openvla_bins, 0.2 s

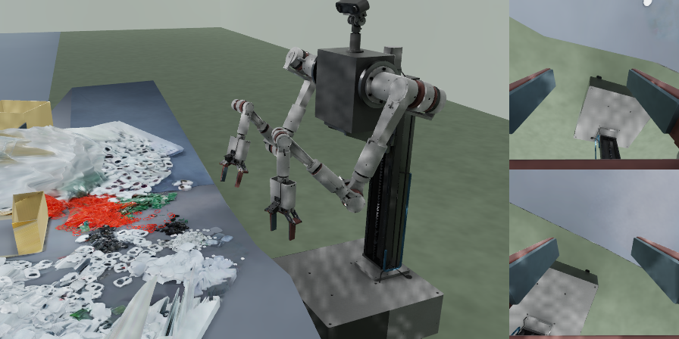R -102 60 2107, -24 96 10, -70 -25 67, 78. L 90 212 1692, 1 94 35, -64 -26 72, 78. Base. Camera 872, 0 -94 -34

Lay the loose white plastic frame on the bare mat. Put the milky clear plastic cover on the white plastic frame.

128 128 128 128 128 128 255 128 128 128 128 128 128 255 135 125 129
